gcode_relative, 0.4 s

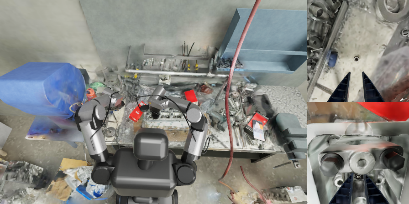R 406 -47 107, 6 0 -100, 100 4 6, 18. L 475 260 53, 23 11 -97, 45 -89 0, 20. Camera -169 -48 1207, 53 2 -85, 5 -100 1

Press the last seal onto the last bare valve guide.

T1 G91 G1 X-1.0 Y-0.5 Z69.0 A-0.1 B0.1 C-0.1 S20.6
T2 G91 G1 X0.0 Y0.0 Z0.0 A0.0 B0.0 C0.0 S20.2
